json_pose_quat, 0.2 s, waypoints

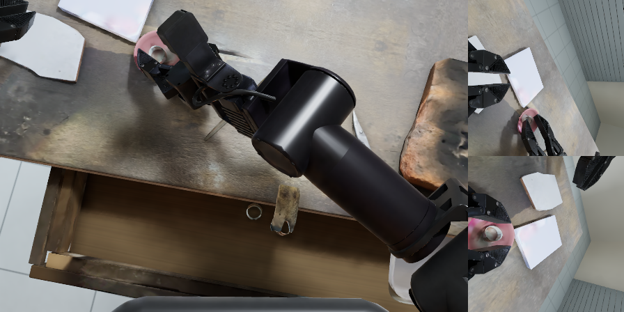R 488 172 37, 52 63 -57, 77 -63 0, 37. L 488 360 117, 54 -57 -61, -72 -69 0, 16. Camera 157 8 821, 20 2 -98, 10 -100 0
{"right": {"position": [0.488, 0.172, 0.037], "rotation": [0.198, -0.802, -0.379, -0.418], "gripper": 0.037}, "left": {"position": [0.488, 0.360, 0.117], "rotation": [0.173, 0.826, -0.352, 0.403], "gripper": 0.016}}

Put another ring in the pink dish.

{"right": {"position": [0.486, 0.170, 0.057], "rotation": [0.198, -0.803, -0.379, -0.416], "gripper": 0.038}, "left": {"rotation": [0.174, 0.826, -0.352, 0.404], "gripper": 0.018}}
